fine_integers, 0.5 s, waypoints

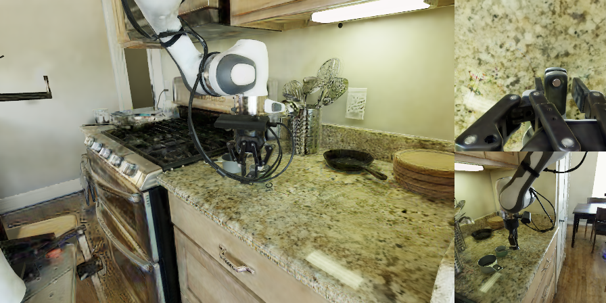R 593 75 50, -4 -3 -100, -57 82 0, 36. Camera 216 -484 341, 46 83 -32, 87 -49 -4
59330,7468,4988,9203,-29593,238,3645

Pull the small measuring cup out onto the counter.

59334,7424,4990,9194,-29600,202,14
